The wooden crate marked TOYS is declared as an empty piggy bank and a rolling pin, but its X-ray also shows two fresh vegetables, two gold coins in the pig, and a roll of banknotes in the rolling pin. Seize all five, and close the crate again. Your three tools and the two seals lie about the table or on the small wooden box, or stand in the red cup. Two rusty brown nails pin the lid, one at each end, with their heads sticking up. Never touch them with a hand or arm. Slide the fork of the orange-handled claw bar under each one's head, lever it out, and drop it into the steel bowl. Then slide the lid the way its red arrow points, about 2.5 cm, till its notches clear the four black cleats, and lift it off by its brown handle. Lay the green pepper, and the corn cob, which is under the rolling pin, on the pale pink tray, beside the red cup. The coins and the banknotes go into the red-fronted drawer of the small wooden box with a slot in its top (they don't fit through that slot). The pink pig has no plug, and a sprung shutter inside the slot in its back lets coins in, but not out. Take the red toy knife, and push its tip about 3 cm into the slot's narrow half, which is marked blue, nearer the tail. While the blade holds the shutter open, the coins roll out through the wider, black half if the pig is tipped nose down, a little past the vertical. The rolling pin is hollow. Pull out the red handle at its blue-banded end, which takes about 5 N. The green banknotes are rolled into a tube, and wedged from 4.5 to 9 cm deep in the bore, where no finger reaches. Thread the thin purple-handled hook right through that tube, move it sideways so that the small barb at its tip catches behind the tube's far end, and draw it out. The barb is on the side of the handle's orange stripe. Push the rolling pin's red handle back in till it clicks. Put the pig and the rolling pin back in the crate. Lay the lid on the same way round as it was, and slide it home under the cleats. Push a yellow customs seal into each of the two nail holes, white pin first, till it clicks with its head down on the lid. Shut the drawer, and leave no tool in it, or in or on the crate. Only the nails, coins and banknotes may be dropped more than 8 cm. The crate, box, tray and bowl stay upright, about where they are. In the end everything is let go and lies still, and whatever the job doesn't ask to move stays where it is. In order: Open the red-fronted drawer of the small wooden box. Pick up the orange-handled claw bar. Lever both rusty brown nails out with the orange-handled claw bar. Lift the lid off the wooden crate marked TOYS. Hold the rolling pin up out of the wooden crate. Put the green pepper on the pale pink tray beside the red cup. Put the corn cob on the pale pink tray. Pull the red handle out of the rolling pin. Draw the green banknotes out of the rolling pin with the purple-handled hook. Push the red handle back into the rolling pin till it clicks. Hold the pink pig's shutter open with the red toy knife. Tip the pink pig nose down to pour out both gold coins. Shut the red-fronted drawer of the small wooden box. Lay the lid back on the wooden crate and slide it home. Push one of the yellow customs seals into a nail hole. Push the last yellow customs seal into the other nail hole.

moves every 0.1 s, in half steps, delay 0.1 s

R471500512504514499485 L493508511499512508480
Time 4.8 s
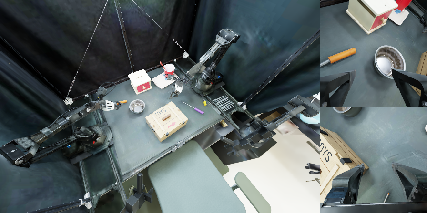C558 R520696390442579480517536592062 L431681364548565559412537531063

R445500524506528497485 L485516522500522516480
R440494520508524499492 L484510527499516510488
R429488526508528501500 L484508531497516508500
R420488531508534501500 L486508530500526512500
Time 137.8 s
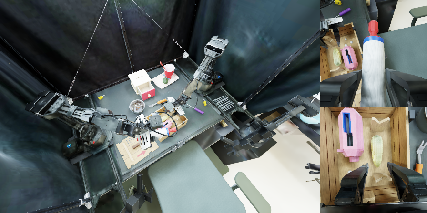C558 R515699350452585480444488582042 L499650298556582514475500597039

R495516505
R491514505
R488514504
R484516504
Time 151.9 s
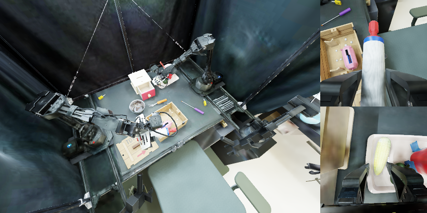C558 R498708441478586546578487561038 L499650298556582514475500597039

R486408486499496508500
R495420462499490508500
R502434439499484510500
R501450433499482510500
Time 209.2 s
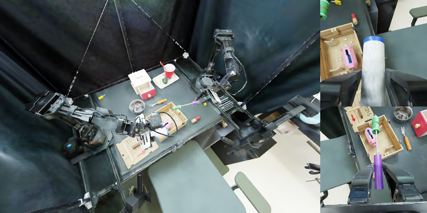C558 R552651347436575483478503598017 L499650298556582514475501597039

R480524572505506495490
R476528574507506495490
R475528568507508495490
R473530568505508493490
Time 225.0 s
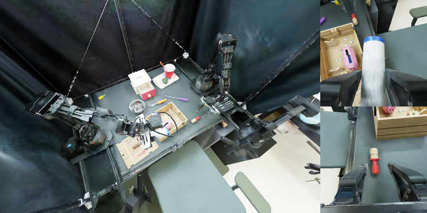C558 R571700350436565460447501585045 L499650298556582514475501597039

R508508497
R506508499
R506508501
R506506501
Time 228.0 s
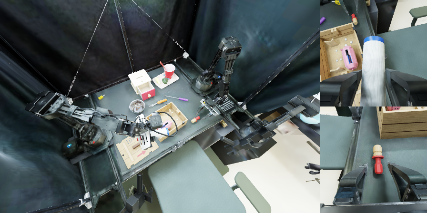C558 R572706348432557454444502583045 L499650298556582514475501597039

R497522510
R497520510
R499520508
R497520508
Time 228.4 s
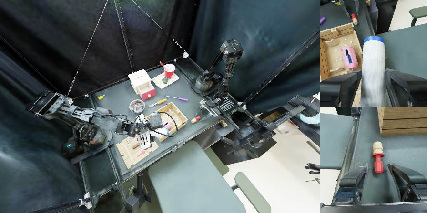C558 R572710348432556453444501583045 L499650298556582514475501597039

R497512508
R497506508
R497502506
R497502506
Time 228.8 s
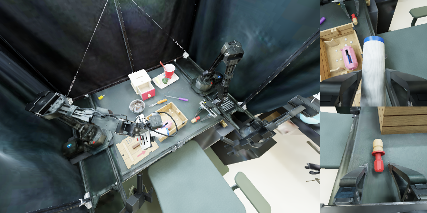C558 R572712348432556454444500583045 L499650298556582514475501597039

R497502508
R497502508
R497502508
R497502508
R497502508
R497504508
R499502506
R497502508
R497502508
R497502508
R497502508
R497502506
R497502506
R497502508
R497502508
R497502506
R497502506
R497502508
R497502508
R497502506
R497502506
R497502508
R497502506500500500460
R497502506500500500460
R499502506502500500468
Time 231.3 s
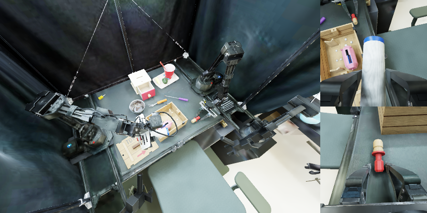C558 R572711348432556453444501583025 L499650298556582514475501597039

R497502508502500500481
R497504508502500502481
R497504508502500500481
R497502508
R497502508
R497502508
R497502508
R497502508
R497502508
R497472505
R498442500498502500490
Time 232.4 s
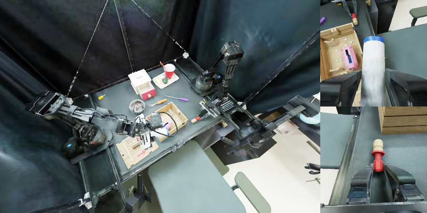C558 R572711348432556453443500582019 L499650298556582514475501597039

R488412490496504499490
R479398481498508498490
R471384468497510496490
R466376462495514495490
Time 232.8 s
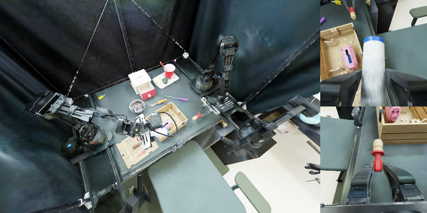C558 R570697347431557454444499583019 L499650298556582514475501597039

R464374459495514495490
R462374457497514494490
R452386448497516492490
R447396437497518492490
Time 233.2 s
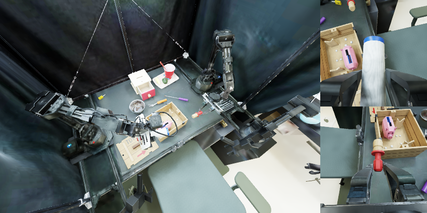C558 R565677341430559459449499586019 L499650298556582514475501597039

R444418433497518492490
R446436435499518494490
R449444437499516494490
R463458455497510496490
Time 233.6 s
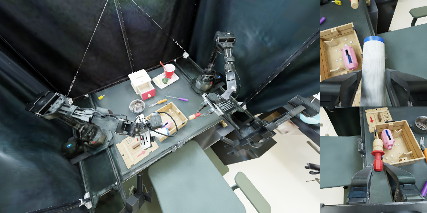C558 R556665331429562467457499590019 L499650298556582514475501597039

R463460455495510497490
R456454446497512496490
R447448439497514496490
R459458455495512497490
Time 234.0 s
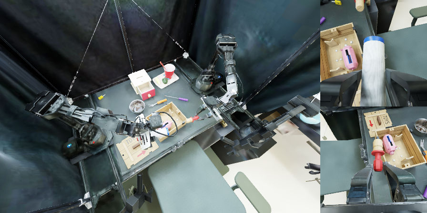C558 R550660323429565472463499593019 L499650298556582514475501597039

R459456455495512497490
R454450448497512496490
R448446445497512496490
R456454458496510499490
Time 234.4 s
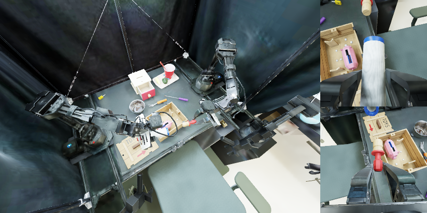C558 R544655315429567478470499595019 L499650298556582514475501597039

R459466467494508499490
R458472474494506501490
R458472478494504501490
R463474483
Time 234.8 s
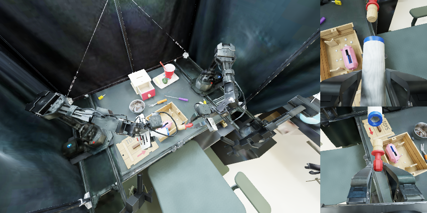C558 R538653310430569482474499597019 L499650298556582514475501597039

R470476486
R472476488
R472476490
R473476492
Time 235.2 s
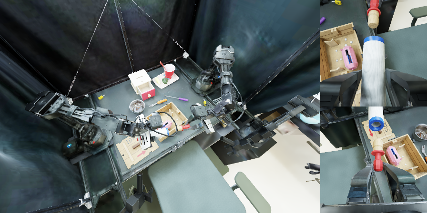C558 R535653308430569482475499597019 L499650298556582514475501597039

R471476492
R473474492
R479476493
R483474494
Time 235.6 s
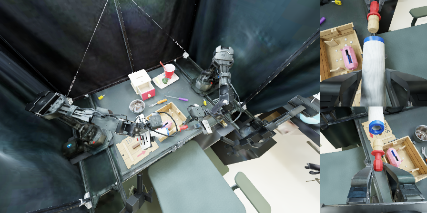C558 R532653307430569483475499597019 L499650298556582514475501597039

R487474494
R489476495
R487476496
R487476496
R487476496
R487476496
R487476496
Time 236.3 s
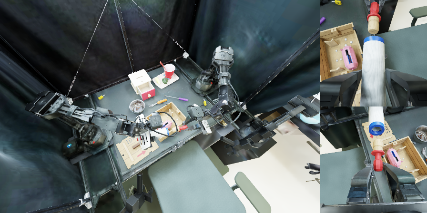C558 R531653307430569482475499597019 L499650298556582514475501597039

R492480497
R494480499
R494480499
R494484499
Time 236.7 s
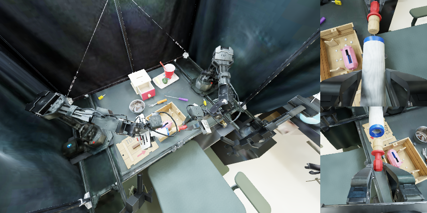C558 R531652307430569482475500597019 L499650298556582514475501597039

R496486499
R496486499
R496488499
R496490501
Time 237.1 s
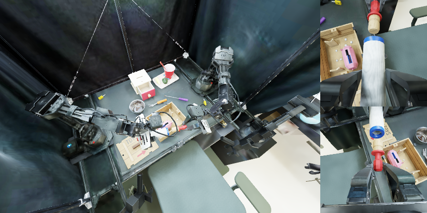C558 R530651307429568481475501597019 L499650298556582514475501597039

R498492500
R500492500
R500496502
R500496502
R500496502
hold
R500496502
R500496502
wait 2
R496500501
R492504499
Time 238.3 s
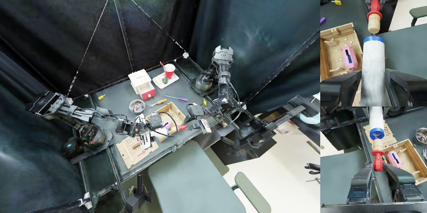C558 R530650306429568481475501597019 L499650298556582514475501597039

R490506499
R488508498
R489510495
R489512495
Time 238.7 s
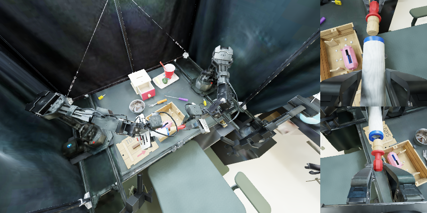C558 R528650307429567480475502597019 L499650298556582514475501597039

R489512493
R489514493
R493514493
R497514494
